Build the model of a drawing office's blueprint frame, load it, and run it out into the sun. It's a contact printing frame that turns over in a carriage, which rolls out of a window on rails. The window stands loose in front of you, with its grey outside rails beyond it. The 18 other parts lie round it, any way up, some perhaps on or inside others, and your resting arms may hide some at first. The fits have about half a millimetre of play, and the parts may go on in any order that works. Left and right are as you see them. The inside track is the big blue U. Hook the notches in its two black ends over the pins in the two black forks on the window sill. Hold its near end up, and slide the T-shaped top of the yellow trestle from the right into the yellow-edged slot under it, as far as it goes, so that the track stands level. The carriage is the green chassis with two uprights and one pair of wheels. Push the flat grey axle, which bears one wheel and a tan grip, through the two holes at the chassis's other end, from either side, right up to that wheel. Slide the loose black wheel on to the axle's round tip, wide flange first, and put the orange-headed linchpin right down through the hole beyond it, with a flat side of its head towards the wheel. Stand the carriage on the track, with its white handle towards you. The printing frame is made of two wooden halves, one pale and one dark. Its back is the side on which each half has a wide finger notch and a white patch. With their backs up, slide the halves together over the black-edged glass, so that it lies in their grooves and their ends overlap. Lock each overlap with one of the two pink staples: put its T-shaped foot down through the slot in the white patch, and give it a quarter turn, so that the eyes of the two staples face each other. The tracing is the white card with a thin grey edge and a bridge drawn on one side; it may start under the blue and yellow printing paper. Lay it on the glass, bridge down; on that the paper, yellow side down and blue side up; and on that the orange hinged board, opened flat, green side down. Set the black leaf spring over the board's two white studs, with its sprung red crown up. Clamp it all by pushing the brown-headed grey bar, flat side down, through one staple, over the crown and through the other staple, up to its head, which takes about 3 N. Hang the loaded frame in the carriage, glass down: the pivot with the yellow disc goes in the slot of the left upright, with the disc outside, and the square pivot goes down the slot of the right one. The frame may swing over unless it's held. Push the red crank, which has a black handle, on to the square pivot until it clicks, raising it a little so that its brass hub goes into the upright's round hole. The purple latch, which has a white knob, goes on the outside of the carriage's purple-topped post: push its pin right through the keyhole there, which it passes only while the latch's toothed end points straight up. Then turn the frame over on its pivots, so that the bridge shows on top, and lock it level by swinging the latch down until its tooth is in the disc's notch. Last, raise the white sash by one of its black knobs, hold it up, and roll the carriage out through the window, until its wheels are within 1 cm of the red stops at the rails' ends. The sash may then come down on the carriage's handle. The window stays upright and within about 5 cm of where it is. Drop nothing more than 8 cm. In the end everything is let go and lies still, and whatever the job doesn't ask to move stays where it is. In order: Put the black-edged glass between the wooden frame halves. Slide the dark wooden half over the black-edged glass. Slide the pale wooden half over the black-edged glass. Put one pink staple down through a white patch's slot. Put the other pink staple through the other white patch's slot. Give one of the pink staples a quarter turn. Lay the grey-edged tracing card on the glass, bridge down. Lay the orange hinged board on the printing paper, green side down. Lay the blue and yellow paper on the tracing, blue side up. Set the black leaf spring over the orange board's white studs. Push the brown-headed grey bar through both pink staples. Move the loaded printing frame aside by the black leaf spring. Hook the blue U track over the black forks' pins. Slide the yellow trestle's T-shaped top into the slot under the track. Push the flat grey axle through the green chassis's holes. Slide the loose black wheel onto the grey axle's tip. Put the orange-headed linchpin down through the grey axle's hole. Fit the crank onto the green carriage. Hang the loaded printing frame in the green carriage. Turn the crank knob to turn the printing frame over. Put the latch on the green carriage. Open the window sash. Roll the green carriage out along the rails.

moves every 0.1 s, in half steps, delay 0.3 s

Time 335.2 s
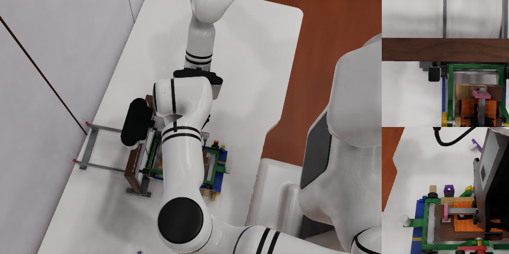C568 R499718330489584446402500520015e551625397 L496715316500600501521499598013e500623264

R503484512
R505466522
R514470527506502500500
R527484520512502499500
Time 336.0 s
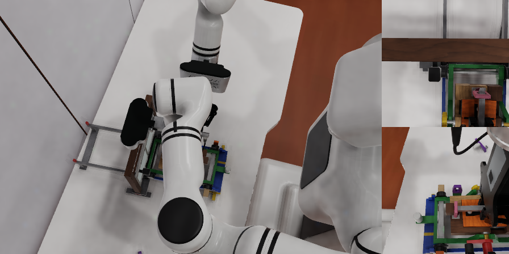C568 R505713333490587451402501522020e553618400 L496715316500600501521499598013e500623264

R494518498
R499520492
R498514494
R498512496
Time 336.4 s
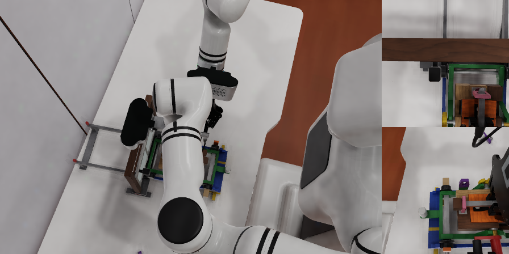C568 R507715332490588455402499521020e552617400 L496715316500600501521499598013e500623264

R498514496
R498516496
R498514496
R498510498
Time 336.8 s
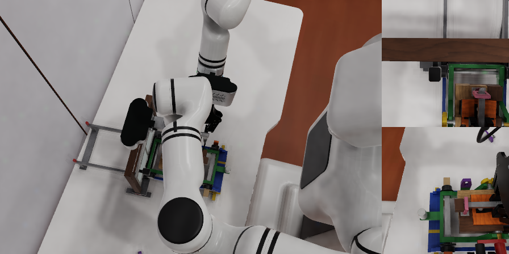C568 R507717331490588454402500521020e551619399 L496715316500600501521499598013e500623264

R498504500
hold
hold
hold
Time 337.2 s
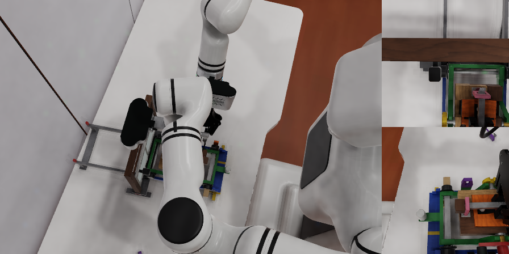C568 R507719330490588454402500521020e551620398 L496715316500600501521499598013e500623264

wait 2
R500502500500500500495
R500502500500500500495
R500500500500500500495
R500500500500500500495
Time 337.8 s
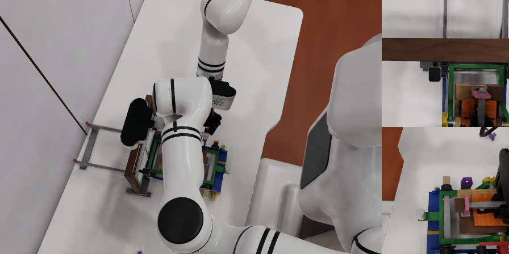C568 R506719330490589455402499521018e551620398 L496715316500600501521499598013e500623264

R500500502500500500495
R500500502500500500495
R500500500500500500495
R500500500500500500495
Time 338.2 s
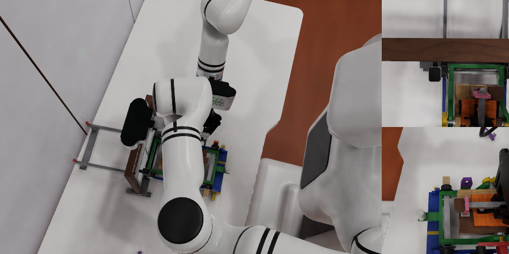C568 R506719330490588455402499521013e551620398 L496715316500600501521499598013e500623264

R500500502500500500509
R500500502
R500500500
hold
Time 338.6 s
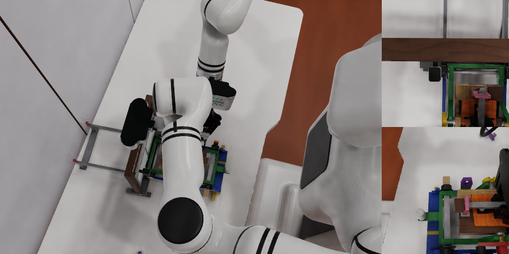C568 R506719330490588455402499521013e551620398 L496715316500600501521499598013e500623264

L500500500500502500514
L500500500500502500508
L500500500500500500506
hold
hold
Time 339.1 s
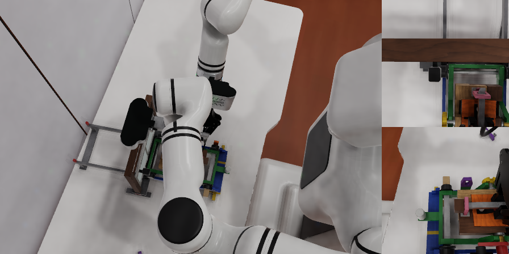C568 R506719330490588455402499521013e551620398 L496715316500600501522499598022e500623264

hold
L500474496
L498450494
L490450469
L483462445500500504500
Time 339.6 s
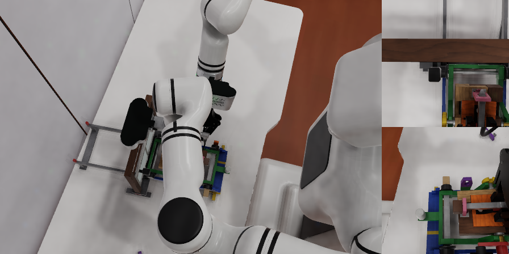C568 R506719330490588455402499521013e551620398 L497714316500600501521499598021e500622262

L480470433
L474486432499496516500
L472504430498494526500
L476510442499498524500
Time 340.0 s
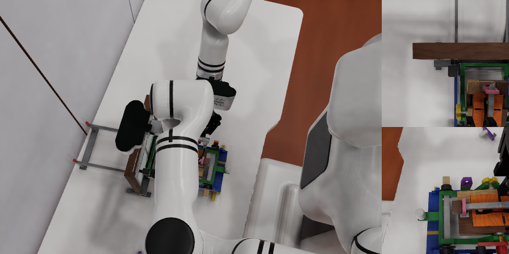C568 R506719330490588455402499521013e551620398 L495705307498600501522499597021e496618255

L475512446500498526500e499518456
L474518440502498532500e503528456
L483518449499498522500
L483518453499498524500
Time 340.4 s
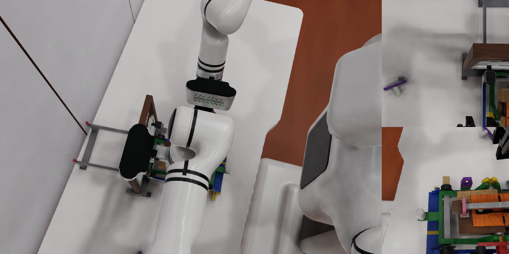C568 R506719330490588455402499521013e551620398 L490706296480598501518503598021e495618245

L479524445500498532500
L489522453499500522500
L489520459501500522500
L483526447502498530500
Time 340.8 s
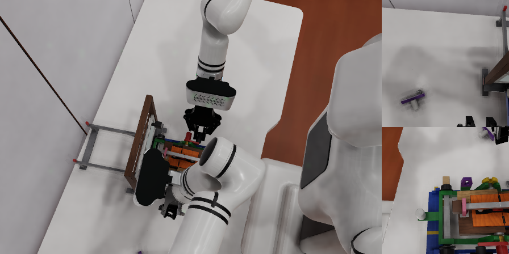C568 R506719330490588455402499521013e551620398 L485710284460592500515507599021e496623239

L493524455501500522500
L492524461503500522500
L489532449504498530500
L499528458501498520500
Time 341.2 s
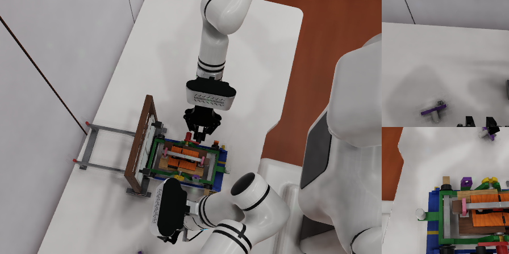C568 R506719330490588455402499521013e551620398 L483715274445583500513509599021e499631234

L498530466503498522500
L493534457506498530500
L504532466503498520500
L505526480505498518500
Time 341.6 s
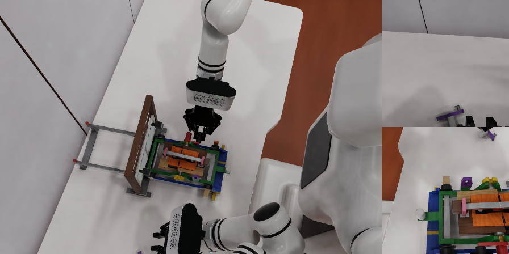C568 R506719330490589455402499521013e551620398 L479720265430571500509508599021e504640231

L505526480505498522500
L509528481503498518500
L509520491505498512500
L510518497503498512500
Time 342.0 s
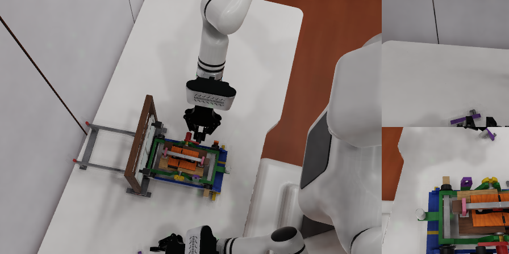C568 R506719330490589455402499521013e551620398 L479726258419558500505507600021e512650230

L510516501503498512500
L514516505503498510500
L512512503503498510500
L512512505503498510500
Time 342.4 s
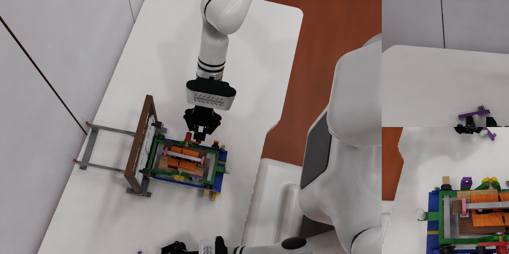C568 R506719330490588455402499521013e551620398 L480730257413550500503504600021e519657230

L510514503501498510500e542524501
L510512505502498506500e536520496
L508508502
L504502502
